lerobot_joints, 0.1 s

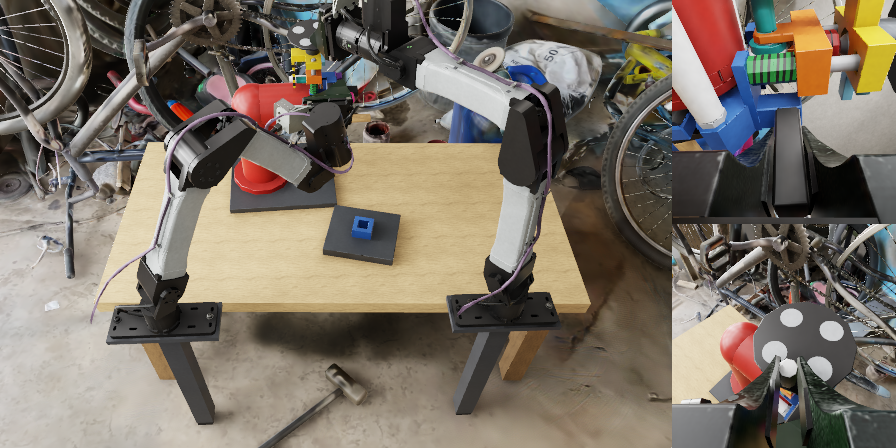R joints 41 97 93 -2 1 -3, 408 20 830, 76 64 -10, 65 -76 5, 14. L joints -55 117 67 64 -62 -74, 412 -21 704, 98 13 11, -10 -8 99, 18. Camera -578 26 1402, 66 -3 -75, -4 -100 0
{"right_j1.pos": 41.3, "right_j2.pos": 96.6, "right_j3.pos": 93.2, "right_j4.pos": -2.3, "right_j5.pos": 1.4, "right_j6.pos": -3.2, "right_grip.pos": 17, "left_j1.pos": -54.8, "left_j2.pos": 116.9, "left_j3.pos": 67.0, "left_j4.pos": 63.9, "left_j5.pos": -61.7, "left_j6.pos": -73.8, "left_grip.pos": 21}

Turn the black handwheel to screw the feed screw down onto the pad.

{"right_j1.pos": 44.8, "right_j2.pos": 99.6, "right_j3.pos": 95.2, "right_j4.pos": 0.1, "right_j5.pos": 4.4, "right_j6.pos": -2.2, "right_grip.pos": 0, "left_j1.pos": -54.5, "left_j2.pos": 117.8, "left_j3.pos": 67.4, "left_j4.pos": 62.9, "left_j5.pos": -64.3, "left_j6.pos": -73.1, "left_grip.pos": 0}
